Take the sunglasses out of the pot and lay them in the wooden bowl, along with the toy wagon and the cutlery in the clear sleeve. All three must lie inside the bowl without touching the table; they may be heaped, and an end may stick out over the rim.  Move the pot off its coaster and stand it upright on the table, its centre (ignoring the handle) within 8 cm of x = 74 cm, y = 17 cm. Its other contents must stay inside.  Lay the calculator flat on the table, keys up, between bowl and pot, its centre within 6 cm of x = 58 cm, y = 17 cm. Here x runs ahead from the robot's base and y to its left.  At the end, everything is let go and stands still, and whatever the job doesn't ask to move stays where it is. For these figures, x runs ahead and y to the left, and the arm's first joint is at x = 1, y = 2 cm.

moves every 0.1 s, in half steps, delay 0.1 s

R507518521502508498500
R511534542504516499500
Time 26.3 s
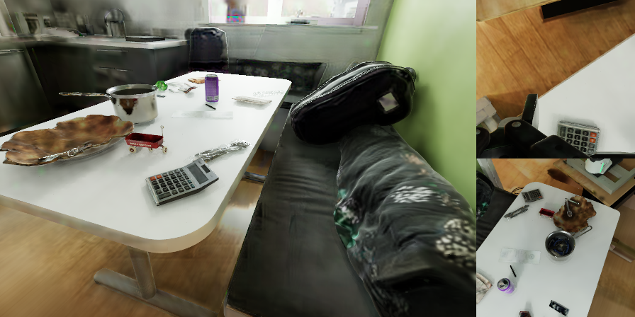C530 R412493331502596473442523578088e332406262

R518552566509524497500
R518564578508528499500
R521568582510530500500
R516550563506524501500
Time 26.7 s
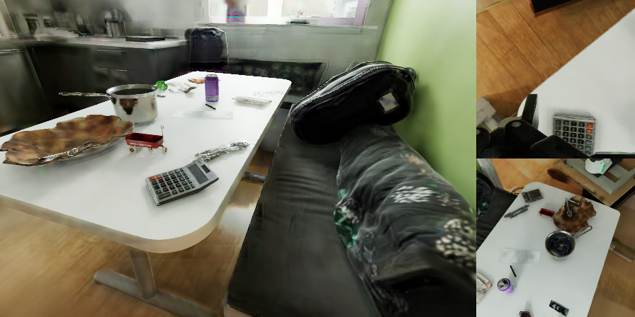C530 R414499339502597476449521583088e336403266

R520546564508526499500
R521546570508528499500
R521552581511530498500
R518542564508524499500
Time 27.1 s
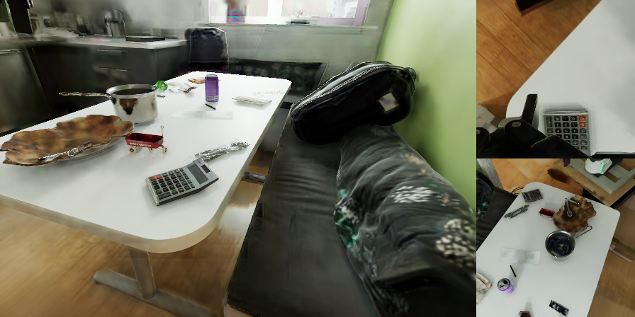C530 R417507348500598479459519589088e343400274

R517546568508526499500
R521548570508528499500
R523554581510530500500
R518544566508524501500
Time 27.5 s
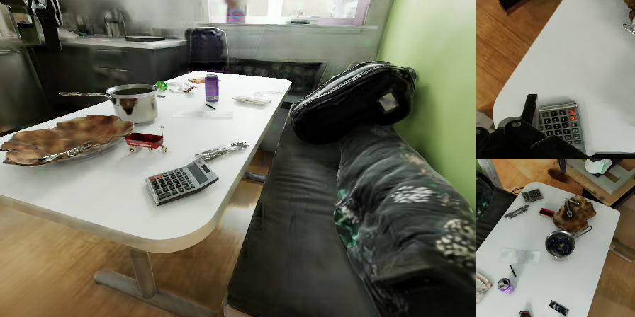C530 R419514356500599483470516594088e350399282

R517548568508526501500
R520550572510528500500
R521556581511530498500
R518544564508524499500
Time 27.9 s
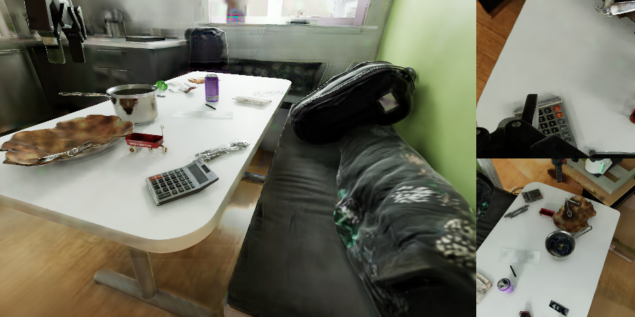C530 R422521365499599487481513597088e358398289

R518548566508526501500
R521550570510528500500
R525554579510530500500
R520544564508524499500
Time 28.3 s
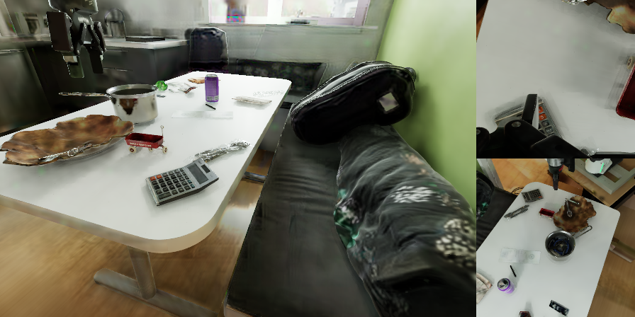C530 R423527373499600490490509599088e364399296

R521548566508524499500
R522548564506524499500
R524546565507524497500
R523542558507522497500
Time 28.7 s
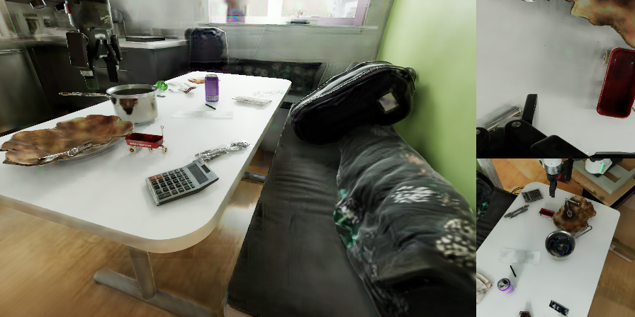C530 R426535383498600495503505600088e373402303

R519532546505516497500
R516526537503514496500
R513520533503512496500
R511518530503510496500
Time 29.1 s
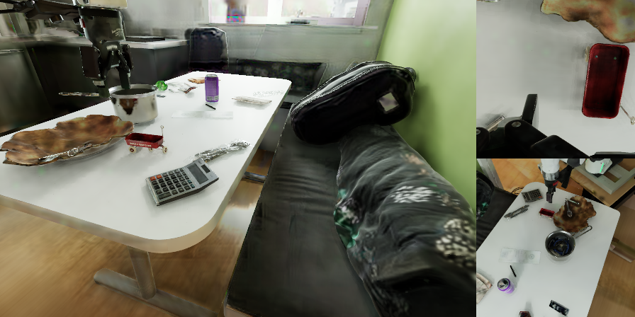C530 R428540389498600498511502599088e378405308

R510516528503510496500
R510514524503508496500
R510514524503508496500
R511514522503508496500
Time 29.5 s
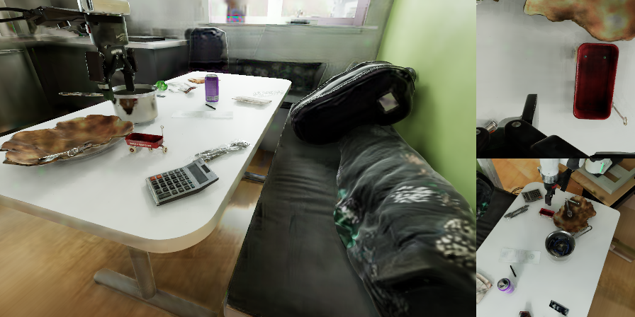C530 R428542392498600499515501599088e381406311

R509512520501508496500
R508510515500506498500
R508506511
R509502508
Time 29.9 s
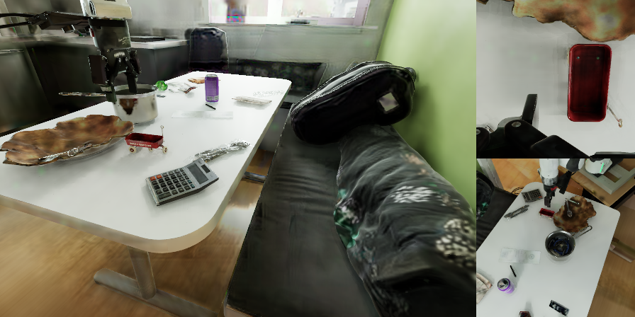C530 R429544394498600500517501598088e382407312

R507500505
R508500503
R506500503
R506500501
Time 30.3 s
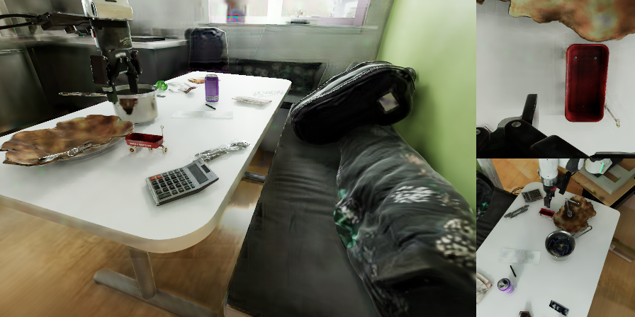C530 R429544395498600500518500598088e383407313

R504500501
hold
hold
hold
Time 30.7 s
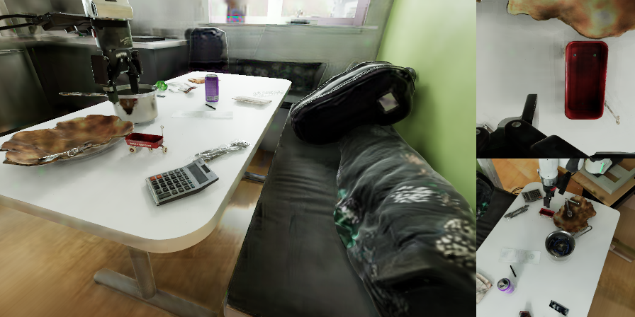C530 R430544395499600500519500598088e383407313

hold
R510522500500500500487
R518542499500500500487
R526568500500500500489
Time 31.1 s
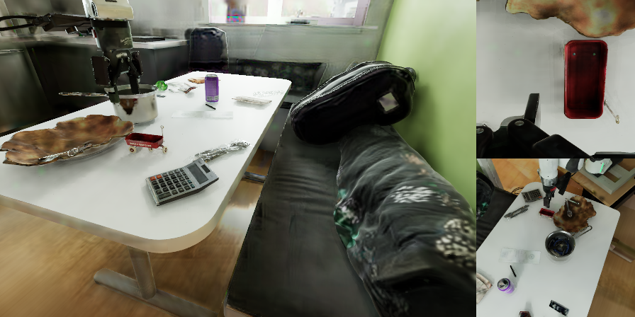C530 R430544395500600500519500598085e383408313

R530588501
R528580503
R521578506
R519572507
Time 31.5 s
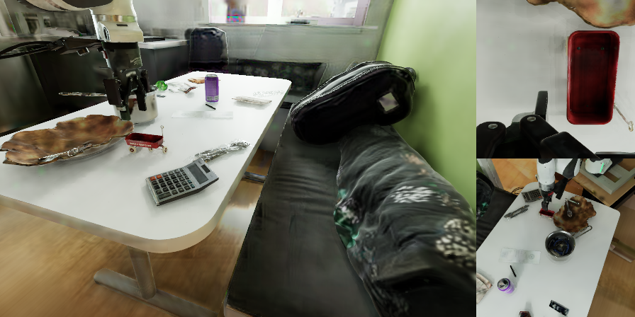C530 R434556394500600500519500598074e389412318

R513568506
R511568506
R507566505
R505564505
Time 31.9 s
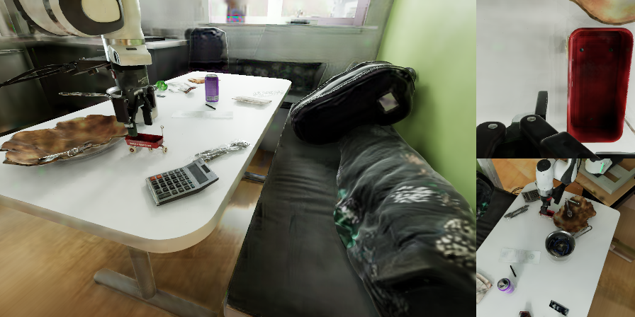C530 R436566394500600500519500598074e395418323

R503544505500500500460
R503524505500500500460
R503508505500500500460
R503498505500500500460
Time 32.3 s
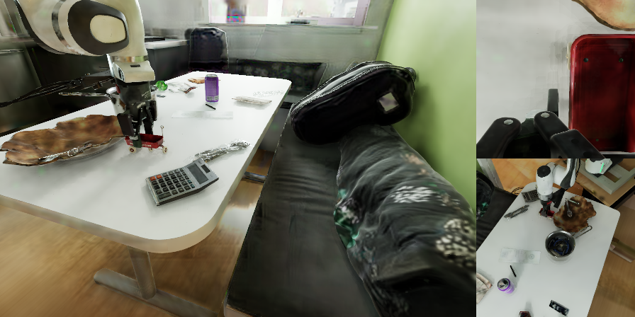C530 R436574395499600500519500598055e398422326

R502494502500500500460
R500496500500500500460
R500496498500500500460
R498496498500500500460
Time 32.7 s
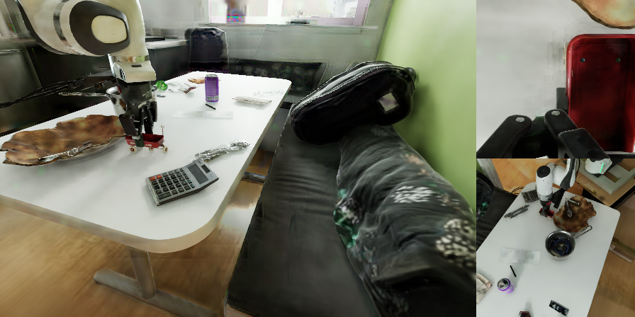C530 R437574395500600500518500598050e398422327

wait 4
R507478497
R515458494
R513420494
R508390491
R475374490
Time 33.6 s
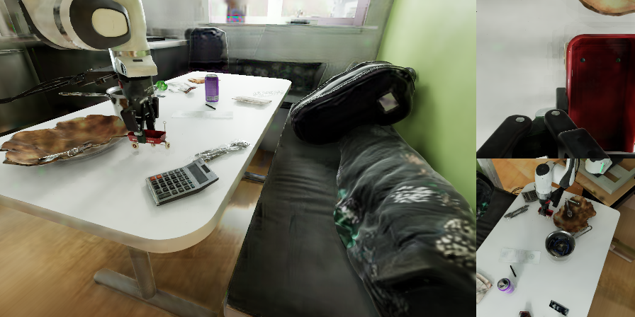C530 R439569396501600501519499598050e396420325

R441370488
R419390485
R413412477499498506490
R433444475
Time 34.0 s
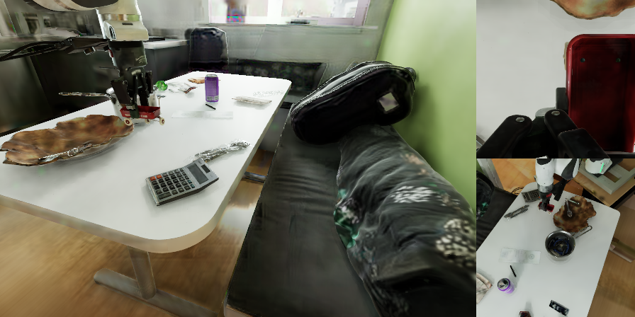C530 R436554398502600501519499598050e390413319

R456470474
R473488477
R481496481
R484498485
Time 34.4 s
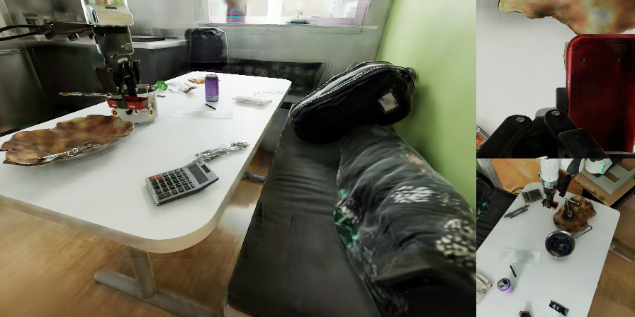C530 R430547396502600500518499598050e384409315

R487494490
R493492493
R496492497
R498494498
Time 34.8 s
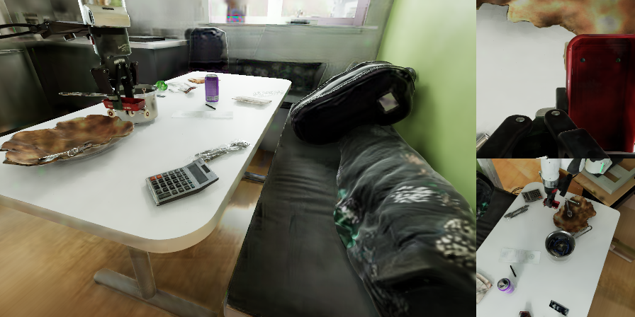C530 R428547395500600500520500598050e383408314

hold
hold
hold
R502504502
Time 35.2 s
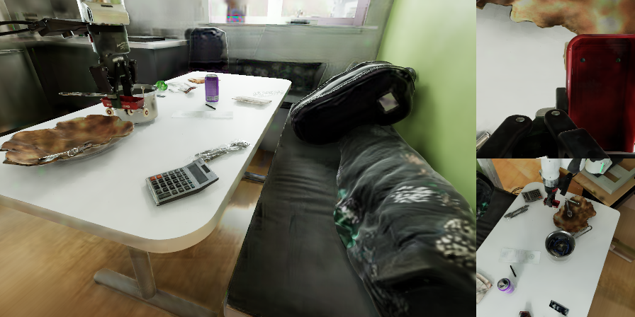C530 R428547394499600500519500598050e382408313

R502502502
R501502504
R501502504
R501502504
R502502502
R495504505500490498490
R490504509501480496490
R482504511503466492490
R475506514504456488490
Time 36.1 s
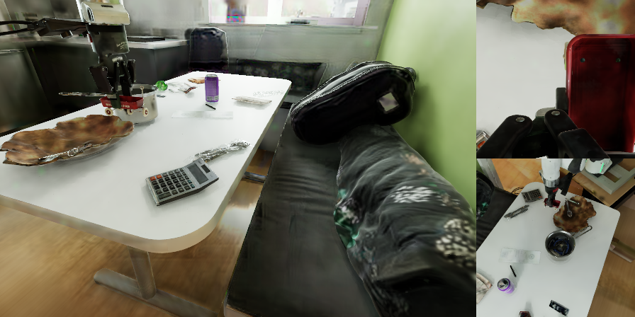C530 R427547395499600500514500599050e382408313

R473506514505450485490
R471506514505446483490
R469504513507444483490
R469500513507444483490
